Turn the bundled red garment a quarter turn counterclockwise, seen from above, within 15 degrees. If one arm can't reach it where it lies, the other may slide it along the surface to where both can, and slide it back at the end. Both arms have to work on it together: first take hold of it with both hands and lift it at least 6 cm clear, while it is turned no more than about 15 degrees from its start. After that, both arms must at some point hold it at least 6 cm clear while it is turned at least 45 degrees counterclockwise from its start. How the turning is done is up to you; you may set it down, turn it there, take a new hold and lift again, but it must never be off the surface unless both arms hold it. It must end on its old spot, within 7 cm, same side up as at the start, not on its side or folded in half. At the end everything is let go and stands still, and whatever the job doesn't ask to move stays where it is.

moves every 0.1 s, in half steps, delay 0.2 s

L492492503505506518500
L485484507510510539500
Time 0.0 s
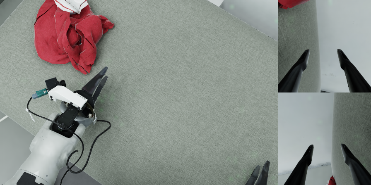C575 R567686261547517587490598486041e522661194 L482685313550520584516402514041e445659241

L476478511515516554500
L473474513517520565500
L471474514518520566500
L473476513518520566500
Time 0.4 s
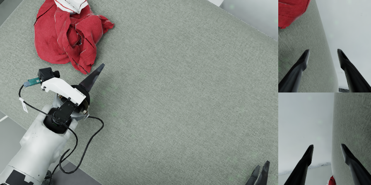C575 R567686261547517587490598486041e522661194 L478680315549531581550413503041e440658243

L471482518518524566500
L469484522517528565500
L468488528517528565500
L469494529516530563500
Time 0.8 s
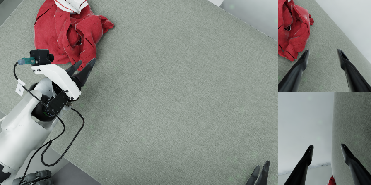C575 R567686261547517587490598486041e522661194 L471676319544545577586454478041e429653251

L466502533513534562500
L464506537512534564500
L464506540512534564500
L465506539512536561500
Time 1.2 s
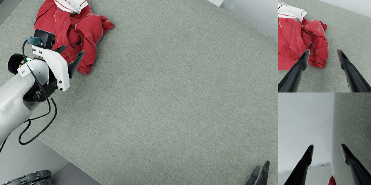C575 R567686261547517587490598486041e522661194 L464677325539557572590494456041e424646259

L472506530508526547500
L481504522507518533500
L491500513503510517500
L498498504
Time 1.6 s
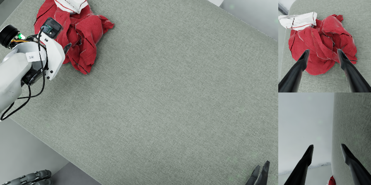C575 R567686261547517587490598486041e522661194 L459678331532565569575527439041e423641266

hold
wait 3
L498514501499494491500
L499526503497490481500
L502532506497490481500
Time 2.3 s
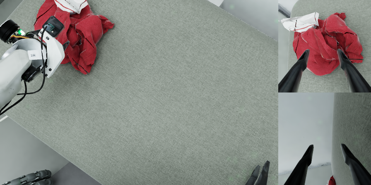C575 R567686261547517587490598486041e522661194 L458680332533564570576525441041e425641267

L504530510499492484500
L507520512499496491500
L508516509
L506506506
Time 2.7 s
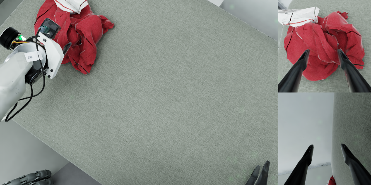C575 R567686261547517587490598486041e522661194 L458685334535562570581518444041e429643267

L504502502
hold
hold
hold
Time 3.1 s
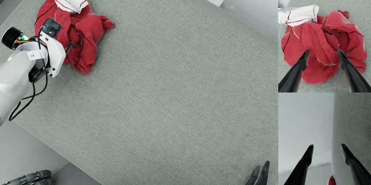C575 R567686261547517587490598486041e522661194 L459686335535562570581518444041e430644268

hold
hold
L502500499500500500460
L502500499500500500460
L500500500500500500473
